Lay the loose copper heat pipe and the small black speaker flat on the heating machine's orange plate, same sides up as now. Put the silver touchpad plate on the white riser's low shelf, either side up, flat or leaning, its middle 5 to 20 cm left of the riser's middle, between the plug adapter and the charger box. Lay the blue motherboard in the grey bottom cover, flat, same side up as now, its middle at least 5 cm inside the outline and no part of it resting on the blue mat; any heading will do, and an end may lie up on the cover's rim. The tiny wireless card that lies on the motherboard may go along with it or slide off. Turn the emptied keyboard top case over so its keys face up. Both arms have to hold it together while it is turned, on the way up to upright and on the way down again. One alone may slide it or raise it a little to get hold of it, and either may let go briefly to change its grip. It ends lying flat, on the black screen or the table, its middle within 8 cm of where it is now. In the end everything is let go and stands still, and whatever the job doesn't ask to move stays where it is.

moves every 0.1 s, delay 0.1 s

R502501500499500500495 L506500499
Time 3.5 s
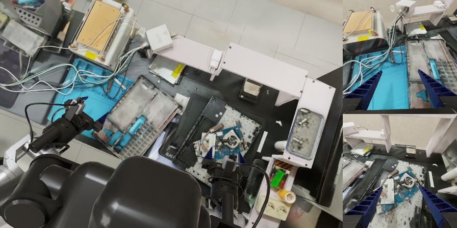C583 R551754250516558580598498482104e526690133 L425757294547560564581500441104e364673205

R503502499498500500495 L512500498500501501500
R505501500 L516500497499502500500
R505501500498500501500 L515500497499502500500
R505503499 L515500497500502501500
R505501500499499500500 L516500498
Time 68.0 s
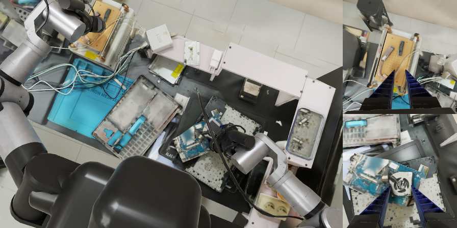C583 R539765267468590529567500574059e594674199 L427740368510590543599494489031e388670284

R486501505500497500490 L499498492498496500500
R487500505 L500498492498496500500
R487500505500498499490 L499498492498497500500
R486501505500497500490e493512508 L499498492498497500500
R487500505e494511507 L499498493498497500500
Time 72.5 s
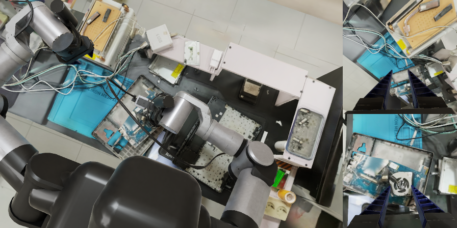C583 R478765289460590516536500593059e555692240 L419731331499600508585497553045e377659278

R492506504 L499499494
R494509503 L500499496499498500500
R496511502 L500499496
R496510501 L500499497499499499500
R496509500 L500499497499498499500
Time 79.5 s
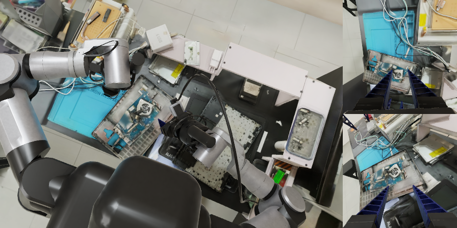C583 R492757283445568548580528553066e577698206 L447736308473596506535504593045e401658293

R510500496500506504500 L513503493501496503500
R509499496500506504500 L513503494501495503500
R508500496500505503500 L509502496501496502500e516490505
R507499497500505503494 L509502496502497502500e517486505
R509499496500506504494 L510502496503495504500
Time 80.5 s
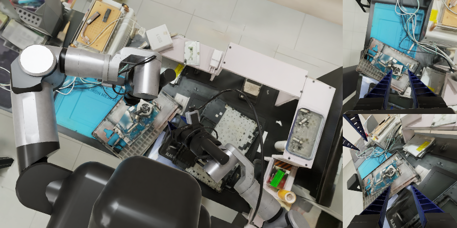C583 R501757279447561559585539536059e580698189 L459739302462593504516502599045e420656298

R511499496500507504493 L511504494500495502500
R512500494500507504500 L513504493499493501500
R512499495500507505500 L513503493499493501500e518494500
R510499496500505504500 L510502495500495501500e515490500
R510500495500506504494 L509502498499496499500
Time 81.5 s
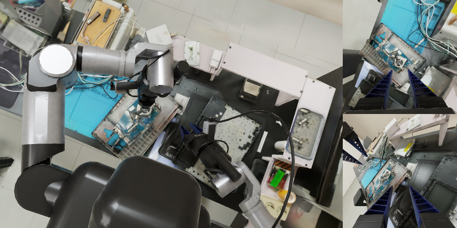C583 R513757274454553571583553514045e578696171 L470742296466593487492511599045e430655298

R515500494500508505500 L511503495496493496500
R514501494500508505500 L510504495496493497500
R514501493500508505500 L510504494495493497500
R514502492499508505500 L511504493495493496500
R514502491499508505500 L512504494495493496500
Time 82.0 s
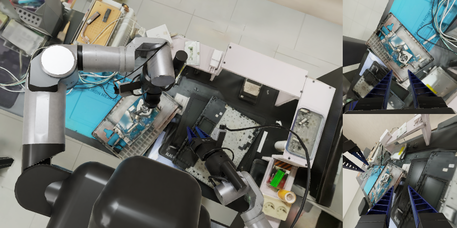C583 R519757272459549577579561504041e576694164 L474744294474594477481519596045e430656298

R513501492500508504500 L511504494495493497500
R512502491500508504500 L511504494496493497500
R511501490500509506500 L511505493495493496500
R511501488499509506500 L511505493495493496500
R510501489499508505500 L510504494496493497500
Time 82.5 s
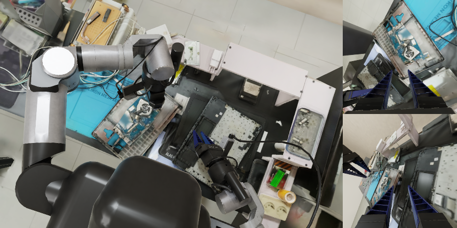C583 R525758266467545583572568491041e571692154 L480746291484592465469529591045e429660298

R508500489500508505500 L511504494495493496500
R506500488500508505500 L512504494495493496500
R506501486500508505500 L511505493495493497500
R506500487500508505500 L511504493495493496500
R504501487500508505500 L510505494495493496500
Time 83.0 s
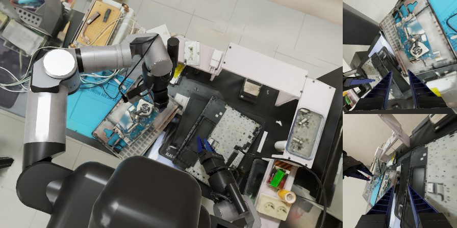C583 R528758261474543587565574483041e565690147 L485748288494590457461538584045e428663298

R503501486500508505500 L510505495495493497500
R503502485499508506500 L511505494495492497500
R503502486499508505500 L511504493496493496500
R502502486500508505500 L510504494496493496500
R502501485500508505500 L510504494495493497500
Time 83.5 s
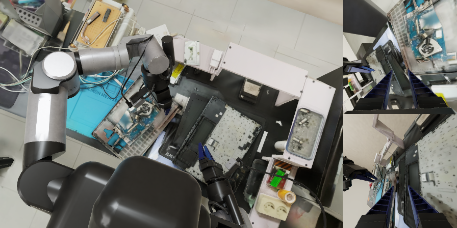C583 R529758254483541590555580474041e558687140 L491750285506586450453547575045e427667297

R501502484499508505500 L510505494495492497500
R501502486500508505500 L510505494495493496500
R501501486500508505500 L509505494495494496500
R500502484499508506500 L510505495495493497500
R500502484499508506500 L511505494495492496500
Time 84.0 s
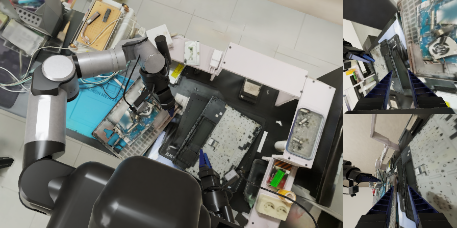C583 R530758247492539592543584468041e551684134 L496752283518581444446556563045e424672296

R501502485500508505500 L511505494496493496500
R500502485500508505500 L509505494495493497500
R500502485499508506500 L510504494495493497500
R500502484499508506500 L511505493495493496500
R500501485500508505500 L511504493495493496500
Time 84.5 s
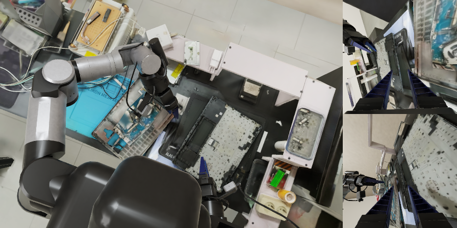C583 R530759240501539592529588462041e545681131 L501755281531575441442564551045e422677294

R500502485499508505500 L510505494495493497500
R500502485499508506500 L510505494495493496500
R501502484500508506500 L511505493495493496500
R500502485500507505500 L510505493495493497500
R500502485499508505500 L510504494495493497500
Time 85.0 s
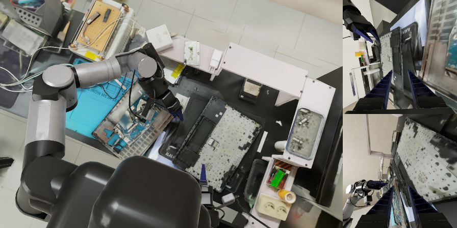C583 R531759233510540591515590459041e541678128 L506757278544567440441571537045e420682291

R500501485499508505500 L510505494495493496500
R500502484500508506500 L511505493495493496500
R500502485500508505500 L510505494496493497500
R500503485499508505500 L510504494496493496500
R500502486500508506500 L510504493495493496500e496516489
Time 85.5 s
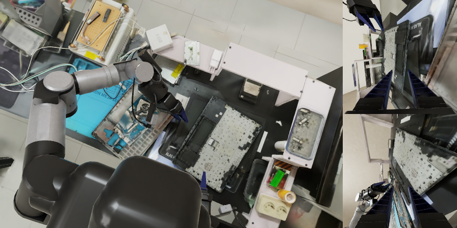C583 R531760226520541589501591458041e536675126 L511760276555560442441577524045e418687288

R500502487500507505500 L510504493495494497500
R500503487499506504500 L509504495496494497500
R500502490499505503500 L507503496497495497500
R500504493500503502500 L505502496497497498500
R500506494 L506500497498497498500
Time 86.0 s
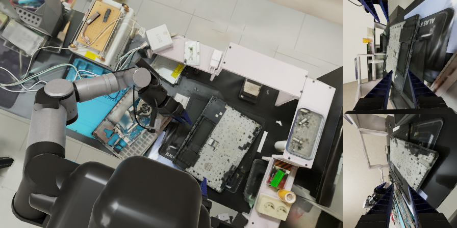C583 R531761220526544586489590458041e533674125 L515762274564553445443581512045e416693284

R500507495 L505501498498497498500
R500506497 L503501496
R500505497 L503501497499498499500
R500504497 L504500498
R500504497500501500500 L503501497498499499500
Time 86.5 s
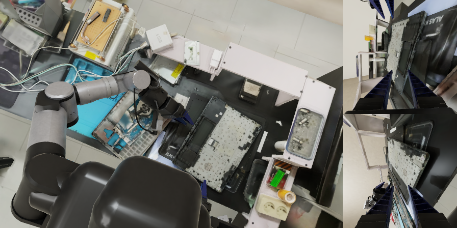C583 R531764218526544586488590458041e534676126 L517763273568550446445583508045e416695282

R500504498 L503501498
R499504498 L503501498499498499500
R500504498 L503500498
R500504498 L502500497498499499500
R500503498500500501500 L503500498498498499500
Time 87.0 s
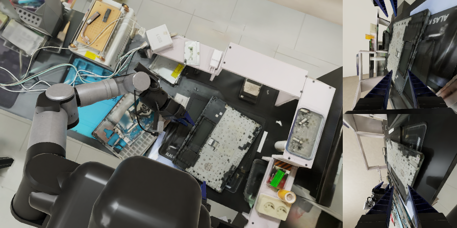C583 R531766216527544586488590458041e534677127 L518763273570549447445584505045e416696281

R500503498 L503501497
R500504497 L503500497499499499500
R500504497 L503500498499499498500
R500504498500501500500 L503500498499498498500
R500502499 L502500498
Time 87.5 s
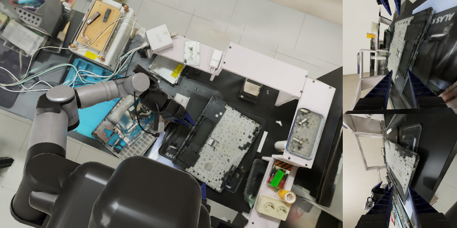C583 R531768215527544586487590458041e534678127 L519764272572546448447585502045e416698280

L502499498
L502499499
hold
hold
hold
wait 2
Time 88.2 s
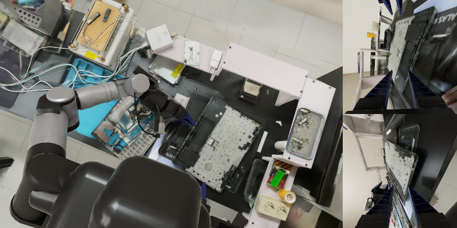C583 R531769215528544585487590458041e533679127 L519764272573546449447585501045e415698280

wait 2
R500502500
R500505500
R500506500
R500506500
R500506500
R500505500
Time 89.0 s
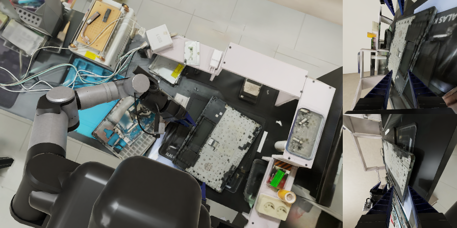C583 R531771215528544585487590458041e533680128 L519764272573546449447585501045e416698280

R500505500
R500506501
R500506501
R500506500
R500506500
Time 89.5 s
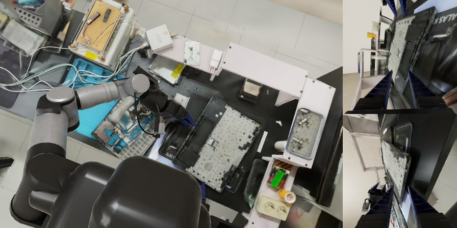C583 R531774215528544585487590458041e533683129 L519764272573546449447585501045e416698280

R500505501
R500505501
R500506500
R500506500
R500500500
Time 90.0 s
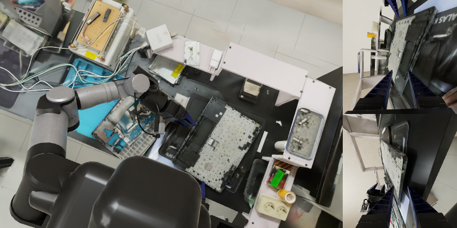C583 R531776215528543586487590459039e533685130 L519764272573546449447585501045e416698280

R500500500500500500500
hold
hold
R501500504
R503500508
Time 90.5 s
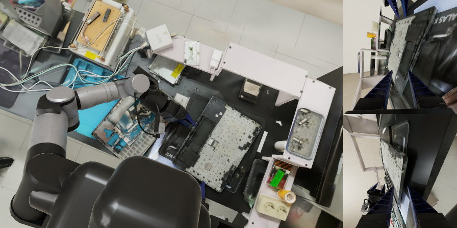C583 R531776215528543586487590459040e533685130 L519764272573546449447585501045e416698280

R506500515
R507499520
R506493514
R504486507
R503469503
